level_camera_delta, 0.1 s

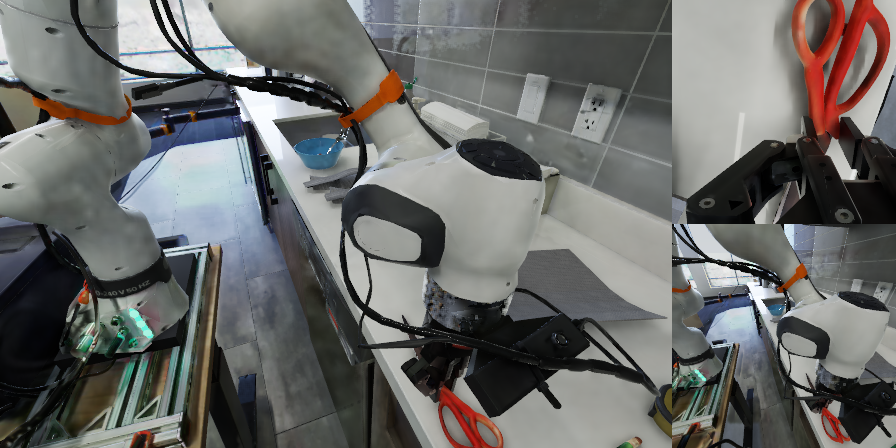R 127 451 262, 0 100 1, -88 0 -48, 24. Camera 475, -2 55 84, 100 4 0

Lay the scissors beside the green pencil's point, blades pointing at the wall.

R502455494499501500476
